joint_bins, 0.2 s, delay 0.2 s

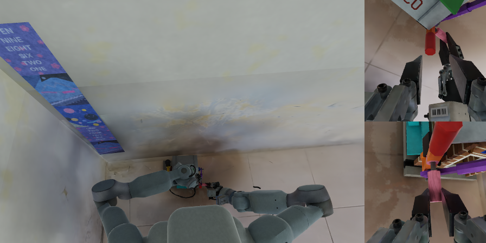R joints -24 33 -80 102 7 -14 16, 296 -120 102, 46 48 -75, 87 -4 50, 14. L joints 19 -62 52 -107 -148 -25 -70, 285 -63 210, 0 -27 -96, 62 -75 21, 30. Camera 64 36 1572, 41 -3 -91, -8 -100 -1

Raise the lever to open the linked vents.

128 128 128 128 128 128 128 27 128 128 128 128 128 128 128 76
